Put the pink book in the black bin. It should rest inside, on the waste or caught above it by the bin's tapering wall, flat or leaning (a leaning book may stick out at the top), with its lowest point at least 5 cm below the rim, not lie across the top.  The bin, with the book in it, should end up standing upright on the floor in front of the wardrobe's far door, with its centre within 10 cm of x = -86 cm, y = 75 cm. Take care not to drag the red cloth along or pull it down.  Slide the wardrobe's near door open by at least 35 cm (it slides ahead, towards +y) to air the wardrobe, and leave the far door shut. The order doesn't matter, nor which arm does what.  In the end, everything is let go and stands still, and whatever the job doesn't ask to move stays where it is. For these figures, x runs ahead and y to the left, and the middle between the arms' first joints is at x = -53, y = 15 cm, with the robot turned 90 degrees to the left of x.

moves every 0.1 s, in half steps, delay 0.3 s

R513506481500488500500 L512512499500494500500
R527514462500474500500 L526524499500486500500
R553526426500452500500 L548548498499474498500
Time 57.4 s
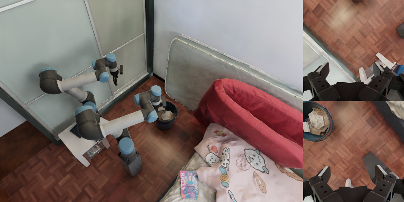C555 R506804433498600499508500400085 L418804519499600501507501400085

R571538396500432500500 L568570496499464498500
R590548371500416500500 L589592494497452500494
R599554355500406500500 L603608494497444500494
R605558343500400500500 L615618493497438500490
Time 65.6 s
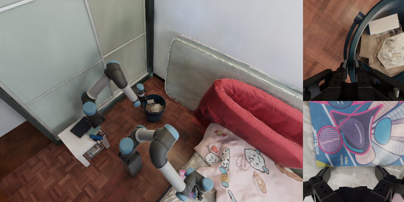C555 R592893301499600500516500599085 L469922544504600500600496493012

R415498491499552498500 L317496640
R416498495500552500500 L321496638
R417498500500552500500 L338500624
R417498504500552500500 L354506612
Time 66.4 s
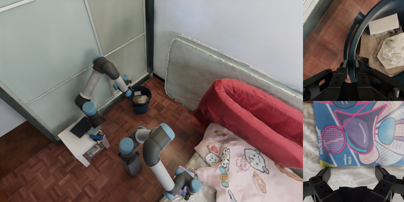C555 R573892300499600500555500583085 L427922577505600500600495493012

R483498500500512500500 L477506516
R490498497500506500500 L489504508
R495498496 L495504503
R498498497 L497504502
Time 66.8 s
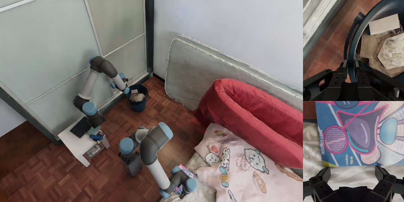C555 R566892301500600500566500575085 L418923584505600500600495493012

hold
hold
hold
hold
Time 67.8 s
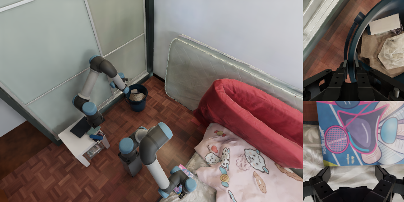C555 R565892301500600500568500573085 L417924585505600500600495493013

R480394502517510471500 L500478497500500500526
R462402509527514454500 L500454497500500500511
R437426522540520435492 L496410498500502503500
R419446530549524420492 L492372499502504506500
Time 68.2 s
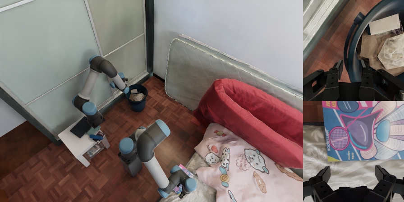C555 R565884300502600502569498573085 L417924584505600500600495493039

R403458536555528408488 L467344499508514519493
R397466538559532400488 L446326496515522531493
R394466537560534397489 L415322494524536552484
R394466537559536395492 L389324492531546566484
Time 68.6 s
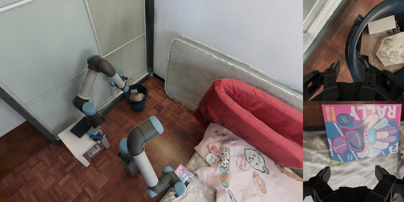C555 R558875303526595516570470565082 L417915584503600500600497492045

R395466535558536398491 L371326490534554576480
R395466532556536399492 L359328491539558583482
R400478528554536403492 L355328492538560586479
R404488526552534407493 L355328492539560587482
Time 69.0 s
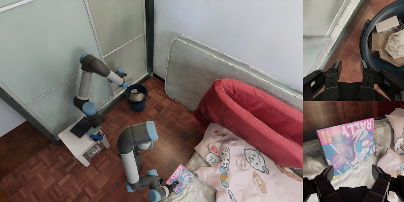C555 R545872308563570533556429543072 L407895584485599509597516480035

R417520521546532419493 L361334493538558586480
R428546519539528431495 L368340493537556581483
R446584511529520451500 L391364494531548569486
R463616506519514465500 L411386494526540558489
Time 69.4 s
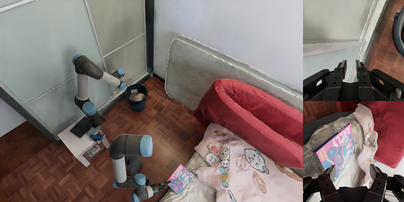C555 R532870312588531535526405517064 L390875583457585531577552464017

R476620504512508479500 L441422495518528539494
R488616504506504488500 L463450496512516524500
R493586505503502493500 L482472498506510513500
R497556502 L493484497503504505500
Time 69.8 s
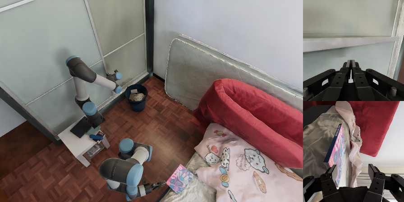C555 R525878313596504529504400502060 L376859582443564551550577460002

R498532501 L499492498
R500516500 L502494499
R500510500 L502496499
R500506500
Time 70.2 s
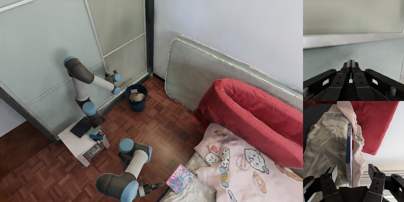C555 R524889314596500527500400500060 L372855582441558556541582460001

R500504500
hold
hold
hold
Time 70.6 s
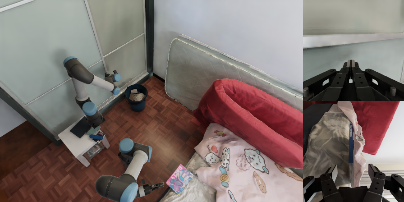C555 R524890314596500527500400500060 L372854582441557557541582460001

hold
R516498506500500500494 L497502519
R534500510500500500494 L490502539
R553500517500500500488 L486502549
R565500520500500500488 L482502554
R570498524501500502486 L480502548
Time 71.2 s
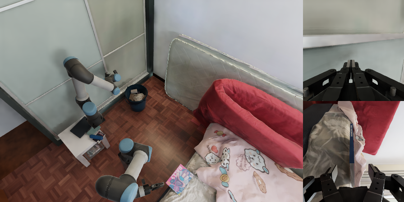C555 R524891314596500528500400500060 L372854582441557557541582460001

R570498524501500502488 L479502539
R554498518503500500460 L482500530
R538498512502500499460 L483500521
R523498508502500499460 L485500518
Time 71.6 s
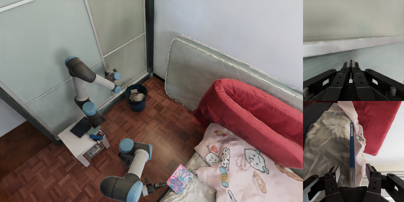C555 R531891316596500528500400500049 L370854588441558557541582460001

R513498505500502500460 L486500515
R507498503500502500468 L491500511
R504498502500502500484 L494500509
R502498503500500500490 L495500506
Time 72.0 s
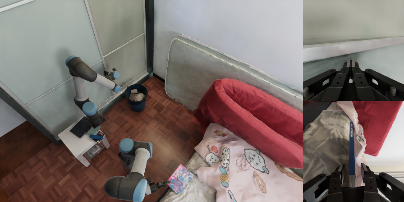C555 R536891318596500528500400500024 L368854591441558557541582460001

R501498502500500500490 L496500505
R501498502500500500490 L498500504
L498500504
hold
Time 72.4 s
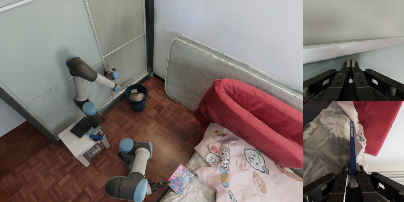C555 R537891318596500527500400500010 L368854591441558557541582460001

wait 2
R500476497 L502500499
R502452496 L505500497
R508404494498498504490 L509500499
R515364494499498508490 L511500502
R524334500492494520490 L512498506
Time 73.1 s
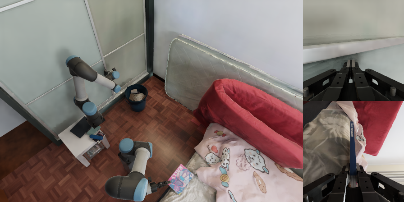C555 R537890318596500527500400500010 L368854592441558557541582460001

R532316504489492532490 L511498509
R539318514482490544490 L511498509
R543322519479488554490 L512500511
R547330526475486562490 L512500511
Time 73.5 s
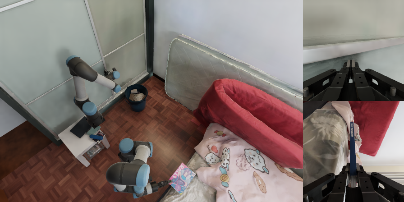C555 R539875317596504528504400502010 L369854592441558557541582460001

R549334532472484568490 L512500511
R550336540470484572490 L514500512
R552336549468484576490 L514500512
R547346570466484573490 L518500515
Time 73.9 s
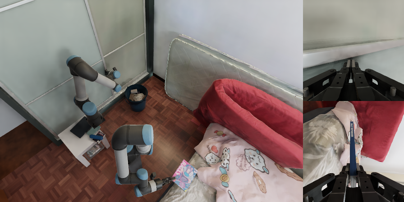C555 R544854319591526533524404510010 L370854593441558557541582460001

R544356587464482571490 L520500518
R534380615468482562490 L523500523
R526402638469482553490 L527500525
R515434668474482543490 L530500528
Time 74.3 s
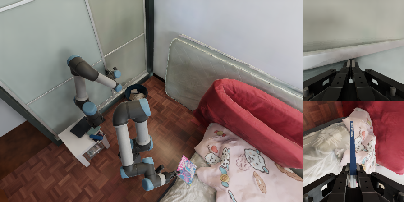C555 R550836325575557535551418524010 L371854594441557557541582460001

R507458691479482532490 L532500531
R499480708481484525490 L537500535
R496496720485484520490 L539502538
R491508728485484518490 L541502542
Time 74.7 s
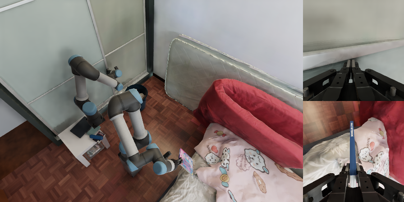C555 R553824342556577532566436538010 L374854597441557557541582460001

R488514731487482516490 L545502544
R482518732488482514490 L548502547
R478522730488480511490 L550502550
R469526727490480510490 L555502554
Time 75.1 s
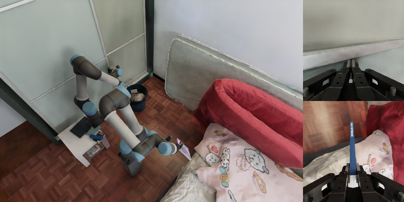C555 R553823368545584531569445547010 L378854601441557557541582460001

R462530724490478507490 L557502557
R453536719491478504490 L561502560
R445540714491476501490 L564502563
R434546710494474499490 L566502566
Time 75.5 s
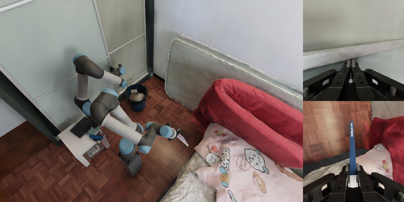C555 R551825396538588530568452556010 L383854607441557557541582460001

R425550704495472496490 L568502569
R415554699495470493490 L571502570
R407558695496470491490 L572502572
R395564688496468488490 L572502572
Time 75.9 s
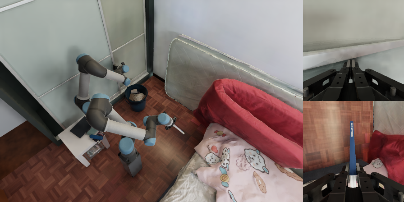C555 R545830422534589530562454564010 L391854614441557557541582460001

R387568684500466486490 L572502572
R377574677500464483490 L572502572
R368578673502462482490 L572502572
R358582668502462479490 L572502572
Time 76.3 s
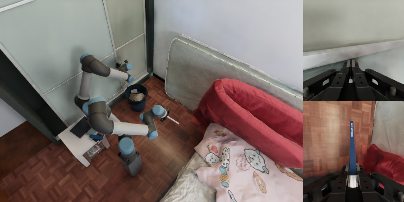C555 R534837446533588533552454572010 L399854623441557557541582460001

R351584663503460476490 L572502572
R344586661504460475490 L572502572
R342588657506458474490 L572502572
R339590657506458474490 L572502572
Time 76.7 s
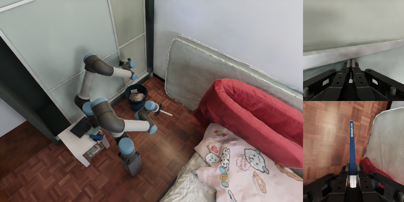C555 R519846467534586539536450579010 L407854631441557557541582460001

R338590655506458474490 L572502572
R339590657505458472490 L572502572
R340590658505458472490 L572504572
R338590660505458472490 L572504572
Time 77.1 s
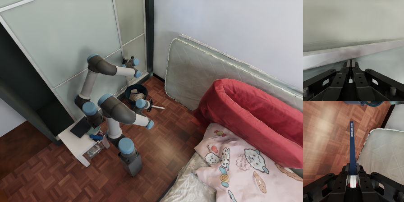C555 R500856487535581546516446583010 L416854640441557557541582460001

R339590661506458474490 L572504572
R347586654506460474490 L570504568
R354582647507462475490 L565504565
R378568622505468479490 L557504557
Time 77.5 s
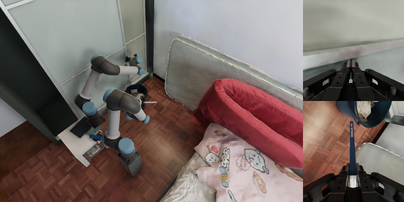C555 R481867506535577554495444583010 L424854649441557557541582460001

R399556600505474482490 L553504551
R432538567504482488490 L541504542
R459524543501490492490 L536504534
R478514525502494496490 L534498510
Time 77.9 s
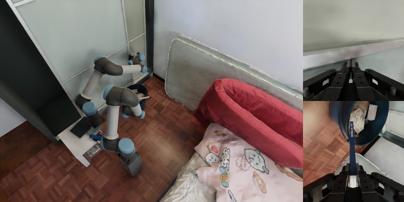C555 R463877523533572561477444579010 L432854656441557557541582460001

R490508514 L537492486
R497504510 L551480454
R499502506 L564472428
R501500504 L565466422
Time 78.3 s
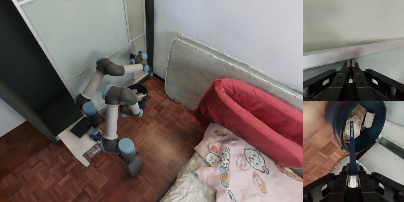C555 R457880529532570563470444577010 L436854660441557557541582460001

L562464425
L544472445
L530480462
L517488479
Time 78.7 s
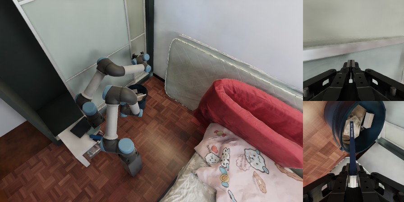C555 R456881530532570564469444577010 L443852654441557557541582460001

L509492489
L505494494
L504494495
L502496496
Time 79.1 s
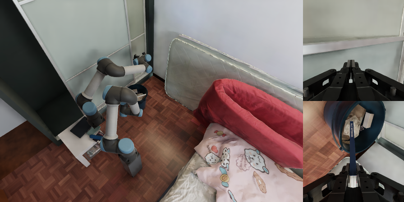C555 R456880530532570564469444577010 L447849649441557557541582460001

L500496497
hold
hold
hold
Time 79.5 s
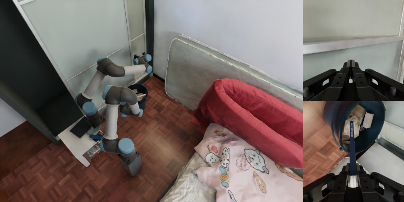C555 R456880530532570564469444577010 L447849648441557557541582460001

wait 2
R500522510
R499546523
R494582541
R490610558
R481626570
R473634577
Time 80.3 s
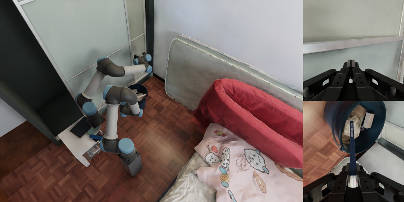C555 R456883531532570564469444577010 L447848648441557557541582460001

R471632577
R468628576
R473606563
R478586552
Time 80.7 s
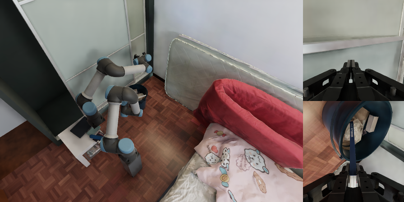C555 R455896538532570564469444577010 L447848648441557557541582460001

R482568540
R484554533
R488538521
R490526514
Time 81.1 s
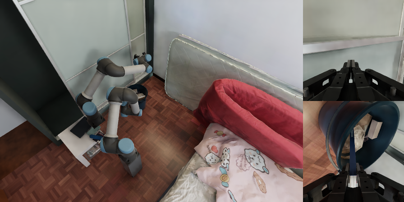C555 R452909546532570564469444577010 L447848648441557557541582460001

R493516507
R493510505
R495508503
R497506502
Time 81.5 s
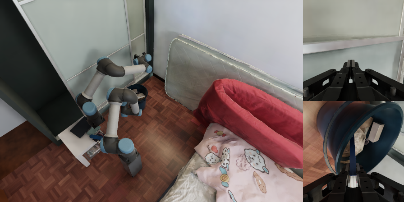C555 R451914549532570564469444577010 L447848648441557557541582460001

R496506501
R497504500
hold
hold
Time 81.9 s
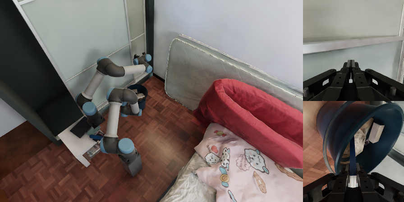C555 R450915549532570564469444577010 L447848648441557557541582460001

hold
hold
R500500500499500498526
R500500500499500498526
R499498498499500498526
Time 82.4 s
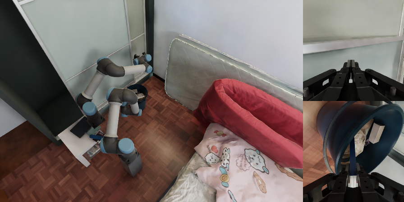C555 R450915550532570564469444577010 L447848648441557557541582460001

R499498498499500498526
R500496497500500500520
R500494497500500500505
R493480483
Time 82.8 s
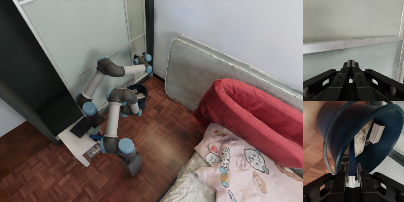C555 R450915549533570564469444577024 L447848648441557557541582460001

R485466471
R479446459
R473432448
R473416443
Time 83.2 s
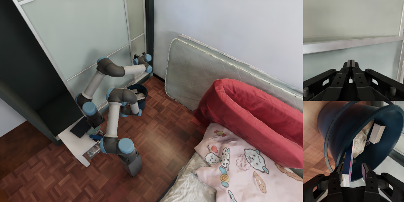C555 R450915549533570564469444577036 L447848648441557557541582460001

R470404440
R468378437500500500507
R466356434500500500507
R466344434500500500512
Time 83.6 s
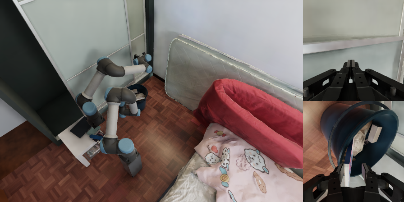C555 R447908543533570564469445577036 L447848648441557557541582460001

R469340434501500502512
R473360443501500502509
R478382452501500502507
R486420466
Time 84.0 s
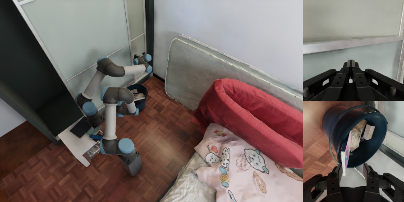C555 R443892536533570563469445577042 L447848648441557557541582460001

R492450479
R496472488
R498486494
R499492496
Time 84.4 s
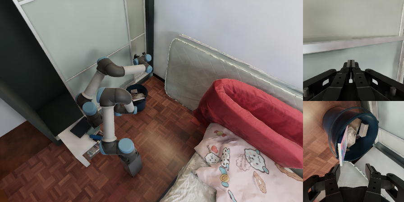C555 R440877530532570564469444577049 L447848648441557557541582460001

R500496497
hold
hold
hold
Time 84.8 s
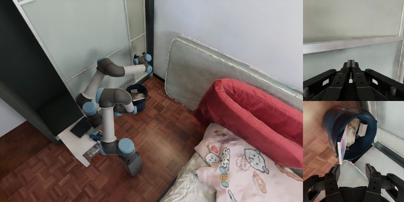C555 R440875529532570564469444577050 L447848648441557557541582460001

hold
hold
hold
hold
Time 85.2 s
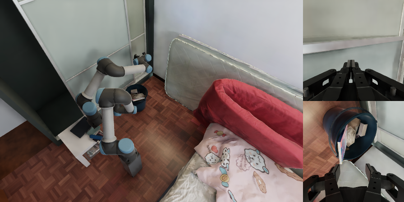C555 R439875529532570564469444577050 L447848648441557557541582460001

hold
hold
hold
hold
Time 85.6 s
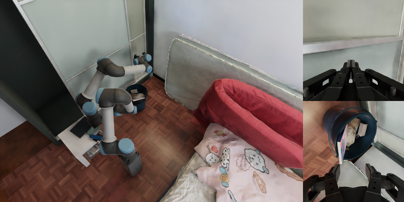C555 R439875529532570564469444577050 L447848648441557557541582460001

hold
hold
hold
hold
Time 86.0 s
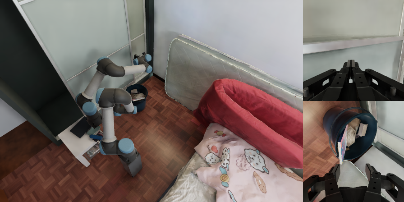C555 R440875529532570564469444577050 L447848648441557557541582460001

done
